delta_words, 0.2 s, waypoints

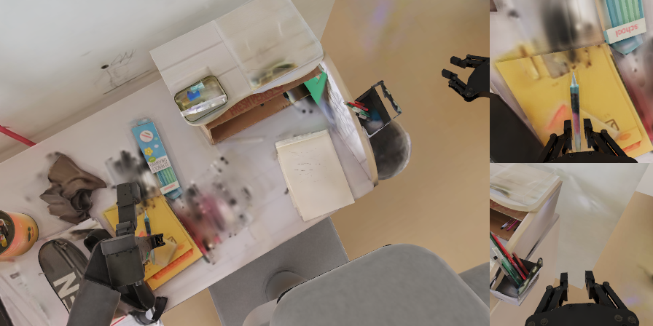R 410 826 352, -70 41 59, 58 -17 80, 23. L -219 1024 20, -3 99 17, 98 0 20, 16. Camera 1058, 0 98 19, 100 0 0

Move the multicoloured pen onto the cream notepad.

R right 0 tipaway 0 open 1 L down 10 ccw 1 close 1
